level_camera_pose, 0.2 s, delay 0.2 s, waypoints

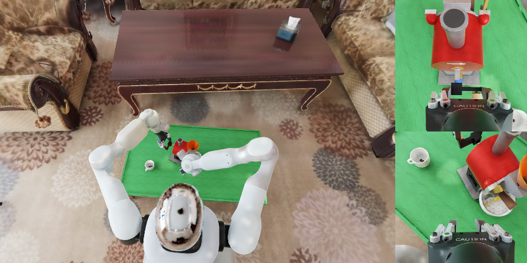R -42 1279 477, -13 96 25, 79 -5 61, 39. L -164 1315 659, 27 95 -13, -39 -1 -92, 61. Camera 1651, 2 86 51, 100 -2 0
R489820369487596525579495561039 L459829415527595487461499408061

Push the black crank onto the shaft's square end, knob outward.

R489820369487596524579495561040 L459829414531595490461502408020
